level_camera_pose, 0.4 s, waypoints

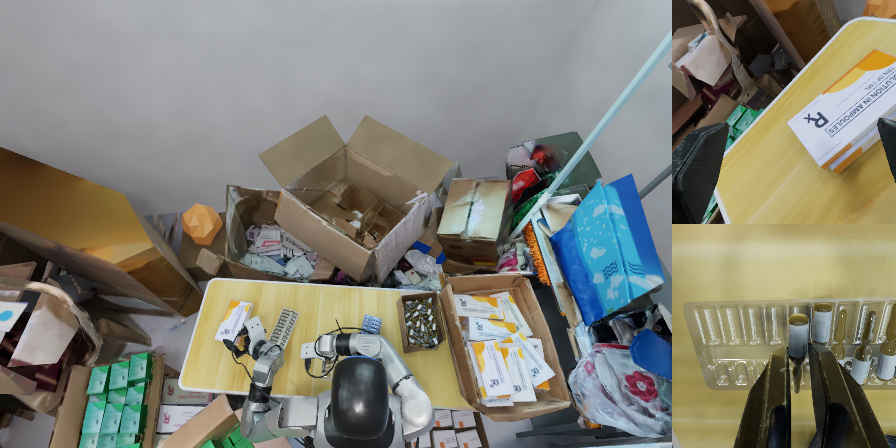R -26 1223 287, -1 100 -2, 5 2 100, 9. L -321 1105 338, -79 36 50, 62 48 63, 81. Camera 1249, 0 82 57, 100 0 0
R494806322499600498505502600009 L420776335421536550562548563081

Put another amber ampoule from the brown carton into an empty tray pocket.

R494806322499600499505501600021 L420776334421536550561548563082
